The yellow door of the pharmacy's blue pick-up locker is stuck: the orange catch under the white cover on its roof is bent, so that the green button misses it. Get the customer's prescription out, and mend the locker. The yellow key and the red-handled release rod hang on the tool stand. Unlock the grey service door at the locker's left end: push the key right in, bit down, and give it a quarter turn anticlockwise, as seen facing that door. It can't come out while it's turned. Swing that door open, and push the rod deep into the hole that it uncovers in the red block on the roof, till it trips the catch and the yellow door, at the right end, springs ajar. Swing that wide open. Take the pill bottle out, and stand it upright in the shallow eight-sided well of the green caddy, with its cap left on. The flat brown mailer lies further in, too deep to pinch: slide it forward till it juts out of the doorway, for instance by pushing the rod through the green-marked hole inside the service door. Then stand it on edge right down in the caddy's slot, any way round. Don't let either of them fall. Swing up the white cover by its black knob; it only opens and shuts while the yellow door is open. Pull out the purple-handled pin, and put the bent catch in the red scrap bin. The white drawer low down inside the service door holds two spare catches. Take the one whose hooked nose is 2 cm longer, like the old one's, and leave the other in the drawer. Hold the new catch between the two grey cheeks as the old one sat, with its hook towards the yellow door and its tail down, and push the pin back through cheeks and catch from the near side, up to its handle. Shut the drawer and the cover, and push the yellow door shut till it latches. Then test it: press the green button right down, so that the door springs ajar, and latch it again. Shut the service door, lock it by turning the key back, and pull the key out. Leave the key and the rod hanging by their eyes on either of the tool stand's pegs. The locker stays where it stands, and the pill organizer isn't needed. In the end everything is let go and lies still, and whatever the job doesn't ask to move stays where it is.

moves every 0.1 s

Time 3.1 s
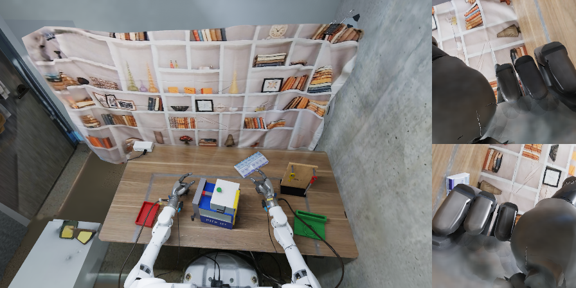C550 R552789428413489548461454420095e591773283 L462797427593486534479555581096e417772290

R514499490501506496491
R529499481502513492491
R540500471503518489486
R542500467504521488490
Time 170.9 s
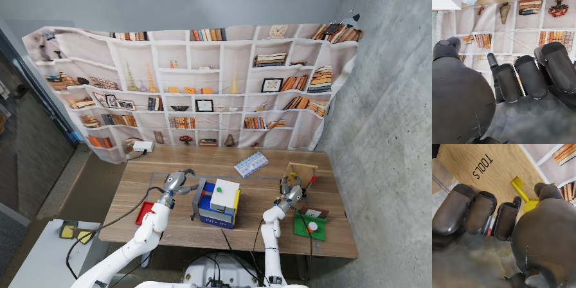C550 R607784423502525597400500502028e560781279 L471740393559571538465480592046e381739275

hold
hold
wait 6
R500496486
R500493472
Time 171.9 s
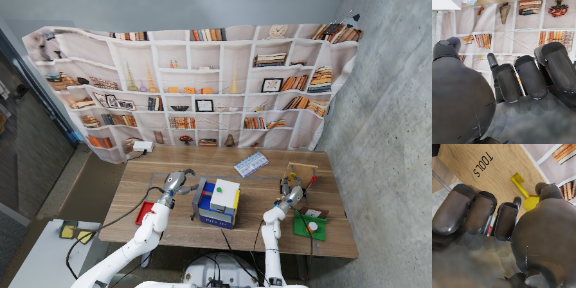C550 R607783421502525597400500502029e560781278 L471740393559571538465480592046e381739275

R491488467500500500508
R482484469500500500508
R471478474501499500514
R466476477500499501512
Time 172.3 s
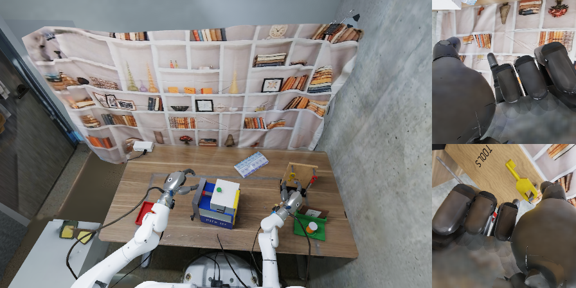C550 R600776409503526597400500503044e556782266 L471740393559571538465480592046e381739275

R476485487500499501506
R489494496
hold
hold
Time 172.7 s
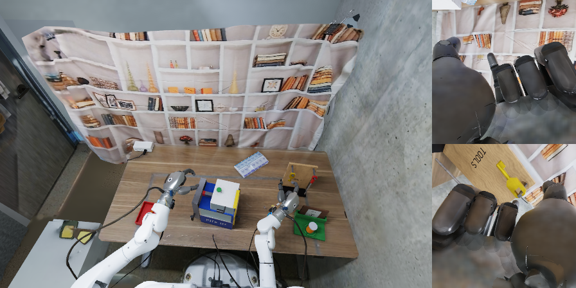C550 R596773407502525597400499502048e553782263 L471740393559571538465480592046e381739275

hold
hold
hold
hold
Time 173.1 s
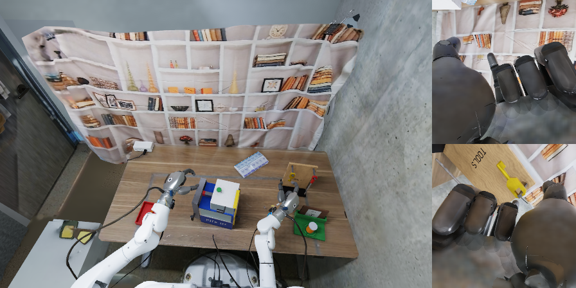C550 R596774407502525597400499502048e553782263 L471740393559571538465480592046e381739275

hold
hold
hold
hold
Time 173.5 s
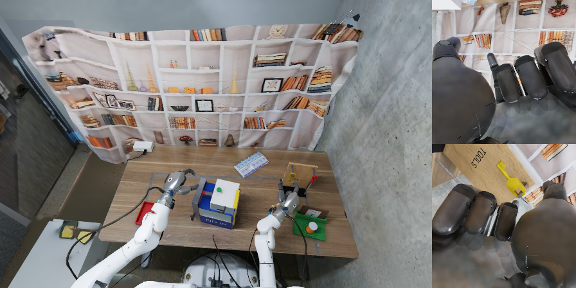C550 R596774407502525597400500502048e553782263 L471740393559571538465480592046e381739275

hold
hold
hold
hold
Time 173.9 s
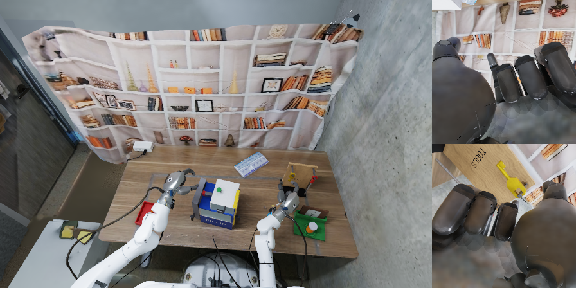C550 R596774407502525597400500502048e553782263 L471740393559571538465480592046e381739275

done
